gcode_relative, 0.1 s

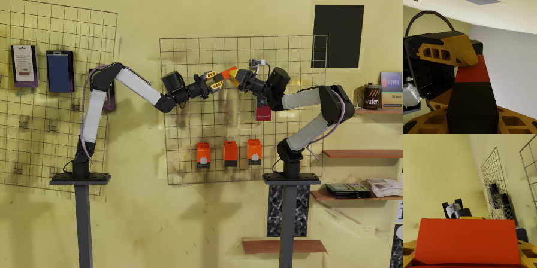R 127 -173 584, 10 92 39, 96 0 -27, 55. L 125 -124 568, 12 -91 41, 24 42 87, 24. Camera -1370 -4 667, 98 -4 -21, -3 -100 1

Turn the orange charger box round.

T1 G91 G1 X0.0 Y0.0 Z0.0 A0.0 B0.0 C0.0 S49.3
T2 G91 G1 X0.0 Y0.0 Z0.0 A0.0 B0.0 C0.0 S15.9
